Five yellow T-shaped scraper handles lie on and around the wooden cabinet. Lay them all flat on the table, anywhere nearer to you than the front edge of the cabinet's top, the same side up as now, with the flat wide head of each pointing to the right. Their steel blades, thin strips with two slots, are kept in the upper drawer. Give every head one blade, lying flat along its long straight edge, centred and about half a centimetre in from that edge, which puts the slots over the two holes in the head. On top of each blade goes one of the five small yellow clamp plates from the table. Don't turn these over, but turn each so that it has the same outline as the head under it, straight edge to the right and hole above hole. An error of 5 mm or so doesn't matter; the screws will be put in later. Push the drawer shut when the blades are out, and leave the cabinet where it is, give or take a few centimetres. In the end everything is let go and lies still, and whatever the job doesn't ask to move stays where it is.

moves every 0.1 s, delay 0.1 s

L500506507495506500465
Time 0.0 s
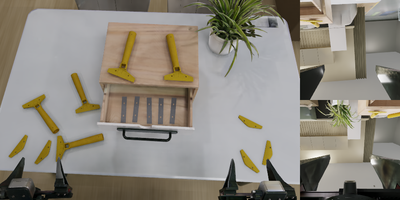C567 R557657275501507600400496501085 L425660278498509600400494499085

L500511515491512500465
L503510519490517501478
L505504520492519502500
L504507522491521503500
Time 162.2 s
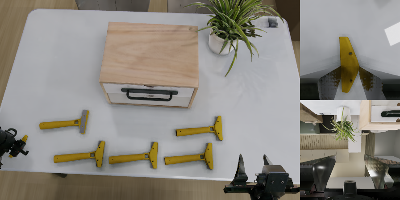C567 R561663279502526596400496503059 L369745302498600500587502450030

L501496500
L502491500
L502486500
L500481501
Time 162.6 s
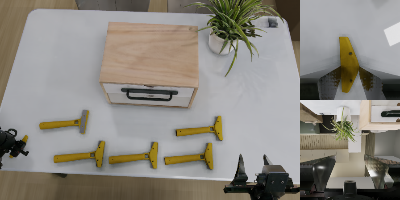C567 R561663279502526596400496503059 L369744302499600500587501450030

L499486501
L499492500
L500497499
L499496500
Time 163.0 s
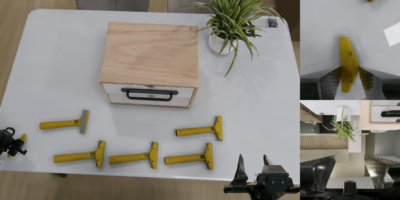C567 R561663279502526596400496503059 L369741302499600500587501450030

L499496500
L499496500
L499497501
L499498501
hold
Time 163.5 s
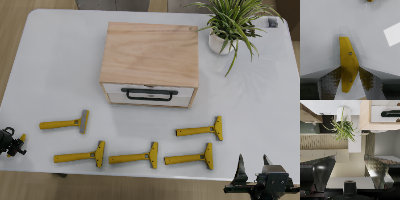C567 R561663279502526596400496503059 L369740302499600500587501450030

hold
hold
L505488503500506500490
L511476505500511500490
L528473510499527500490
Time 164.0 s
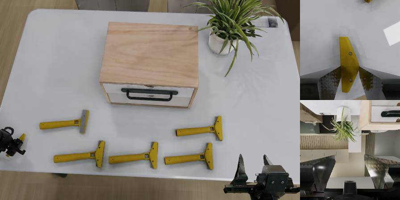C567 R561663279502526596400496503059 L370737303499600501585501447030

L541478513499540499490
L547484513498548498490
L545485514498549499490
L543487514498550499490
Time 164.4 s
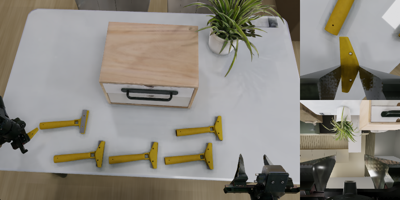C567 R561663279502526596400496503059 L384729307501600501551500414029

L542488514498550499490
L538490515498550500490
L537492515498550501490
L535495515498550501490
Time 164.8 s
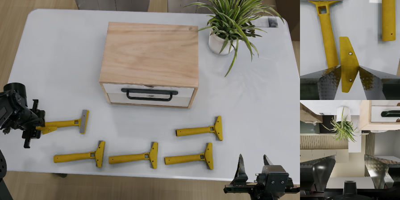C567 R561663279502526596400496503059 L399724312502600498491498400029

L534498514498549501490
L533502513498549502490
L533504513498550502490
L531507514498550502490
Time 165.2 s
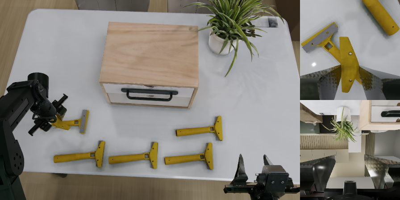C567 R561663279502526596400496503059 L411722317499600496435497424029

L530508514498550502490
L527510514498547502490
L525510513499544502490
L518520510499534502490
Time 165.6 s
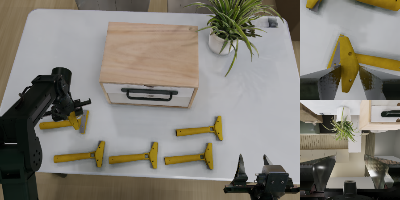C567 R561663279502526596400496503059 L421724323495600496403494475029

L513529508500526502490
L507533505500514501490
L504531505501507500490
L502523505502503500490
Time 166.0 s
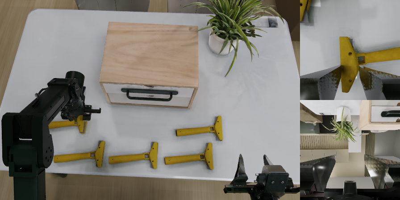C567 R561663279502526596400496503059 L425734324493600495400493503029

L502518504
L501510504
L501507502
L501504502
